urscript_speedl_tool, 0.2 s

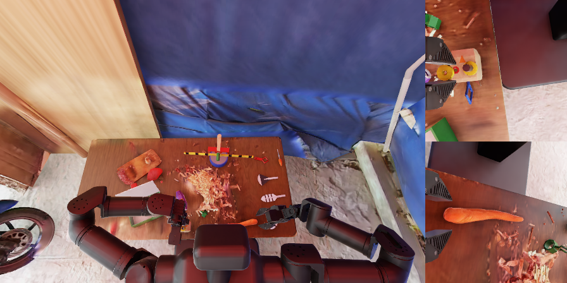R 232 1213 142, -49 87 -9, -18 0 98, 44. L -173 1180 130, 0 100 0, -99 0 13, 24. Camera 1268, -1 90 44, 100 1 0

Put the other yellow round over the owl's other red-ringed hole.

speedl(in_tool([0.000, 0.000, 0.000, 0.00, 0.00, 0.00]), a=5) # right
rq_move(148) # right
speedl(in_tool([-0.003, -0.003, 0.030, 0.00, 0.00, 0.00]), a=5) # left
rq_move(255) # left
